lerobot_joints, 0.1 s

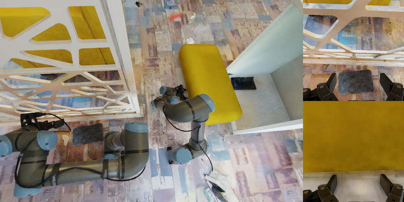R joints -72 -123 -117 -54 35 119, 544 -442 9, 2 -87 -50, -100 -3 1, 87. L joints -1 -61 -102 -106 62 86, 267 517 427, 50 -1 -87, 3 -100 3, 87. Camera 71 -1 1217, 33 -6 -94, -9 -100 4
{"right_j1.pos": -71.6, "right_j2.pos": -123.4, "right_j3.pos": -116.6, "right_j4.pos": -54.2, "right_j5.pos": 35.0, "right_j6.pos": 118.6, "right_grip.pos": 99, "left_j1.pos": -1.3, "left_j2.pos": -61.4, "left_j3.pos": -102.1, "left_j4.pos": -105.8, "left_j5.pos": 61.9, "left_j6.pos": 86.0, "left_grip.pos": 100}

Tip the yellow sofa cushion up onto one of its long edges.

{"right_j1.pos": -71.5, "right_j2.pos": -123.2, "right_j3.pos": -117.9, "right_j4.pos": -50.7, "right_j5.pos": 34.2, "right_j6.pos": 115.5, "right_grip.pos": 100, "left_j1.pos": -1.3, "left_j2.pos": -61.4, "left_j3.pos": -102.1, "left_j4.pos": -105.8, "left_j5.pos": 61.9, "left_j6.pos": 86.0, "left_grip.pos": 100}
